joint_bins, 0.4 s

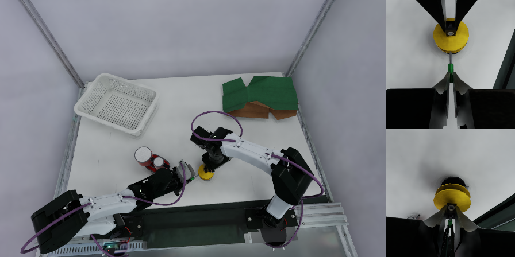R joints 46 99 72 -65 5 110, 203 -72 71, 4 -8 -100, -90 -44 1, 17. L joints -60 73 19 27 3 2, 163 11 65, 40 -80 -45, -90 -44 0, 9. Camera -85 13 959, 48 -3 -88, -6 -100 0

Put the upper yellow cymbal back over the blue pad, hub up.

128 128 128 128 128 128 0 127 130 130 128 127 128 0
